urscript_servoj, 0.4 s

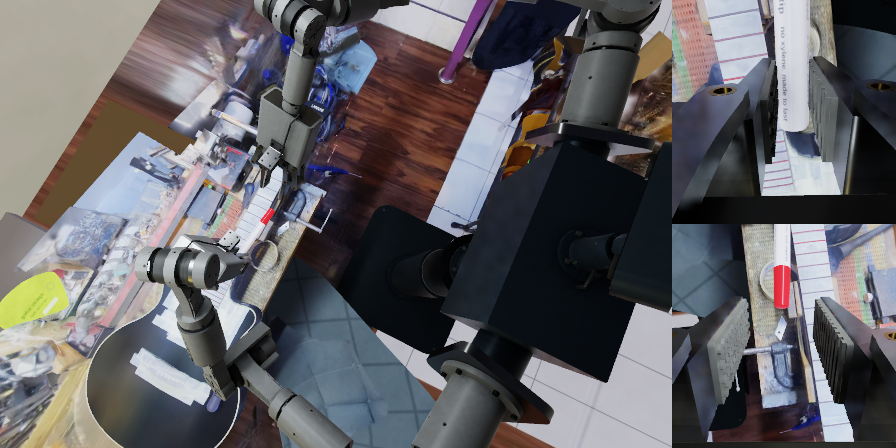R joints -18 83 60 -86 70 94 -9, 468 59 303, 6 50 -87, 99 -12 0, 34. L joints 21 90 -75 -90 -58 131 28, 488 216 219, -2 -14 -99, -99 13 0, 15. Torso joints 206. Base. Camera 269 180 1014, 8 -15 -99, -89 -45 0
servoj([-0.3124, 1.4513, 1.0452, -1.5041, 1.2179, 1.6435, -0.1644]) # right
rq_move(147) # right
servoj([0.3711, 1.5633, -1.3141, -1.5691, -1.0098, 2.2854, 0.4909]) # left
rq_move(209) # left
set_torso([0.206])
set_base([0.000, 0.000, 0.0000])

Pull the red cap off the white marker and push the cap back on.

rq_move(142) # right
servoj([0.3393, 1.5632, -1.2705, -1.3404, -0.9688, 2.1270, 0.6473]) # left
rq_move(255) # left
set_base([0.000, 0.000, 0.0003])
